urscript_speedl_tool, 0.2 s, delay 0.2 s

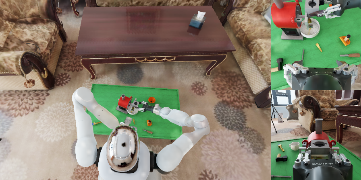R 31 1280 594, -89 27 38, 39 -1 92, 48. L -17 1274 390, 14 90 41, 93 1 -36, 101. Camera 1651, 2 86 51, 100 -2 0

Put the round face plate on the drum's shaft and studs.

speedl(in_tool([0.008, 0.002, 0.003, 0.00, 0.01, -0.01]), a=5) # right
rq_move(241) # right
speedl(in_tool([0.000, 0.000, 0.000, 0.00, 0.00, 0.00]), a=5) # left
rq_move(0) # left
